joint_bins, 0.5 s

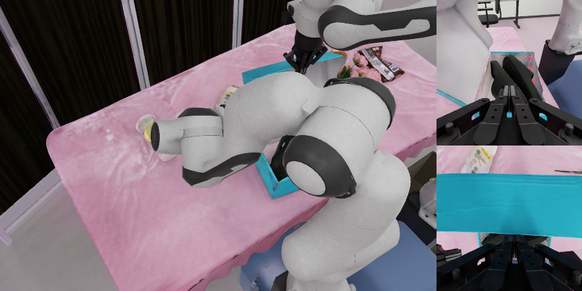R joints 27 -6 2 -122 3 117 -9, 454 12 319, -1 4 -100, -15 -99 -4, 2. L joints -10 1 31 -142 -51 99 103, 379 194 213, -12 -86 -50, -99 14 0, 1. Camera -154 637 1213, 48 -28 -84, -51 -86 0

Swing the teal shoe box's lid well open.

128 129 128 129 127 127 129 1 128 128 128 128 128 128 128 1
